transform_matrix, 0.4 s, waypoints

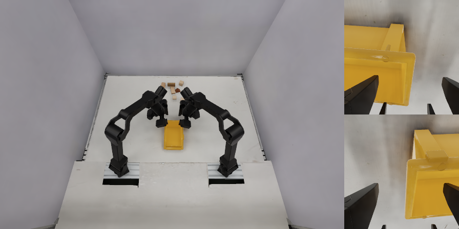R 298 -42 95, -7 41 -91, -100 1 9, 65. L 299 41 104, -7 -41 -91, 100 -1 -8, 66. Camera -161 14 987, 48 -1 -87, 0 -100 1
right matrix: -0.049 -0.996 -0.072 0.298 -0.911 0.015 0.412 -0.042 -0.409 0.085 -0.908 0.095; gripper: 0.065
left matrix: -0.025 0.997 -0.074 0.299 0.914 -0.007 -0.406 0.041 -0.405 -0.078 -0.911 0.104; gripper: 0.066

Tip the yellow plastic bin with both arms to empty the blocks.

right matrix: -0.051 -0.996 -0.072 0.300 -0.909 0.016 0.416 -0.074 -0.413 0.087 -0.907 0.132; gripper: 0.086
left matrix: -0.029 0.997 -0.078 0.302 0.912 -0.006 -0.411 0.073 -0.410 -0.083 -0.908 0.141; gripper: 0.086
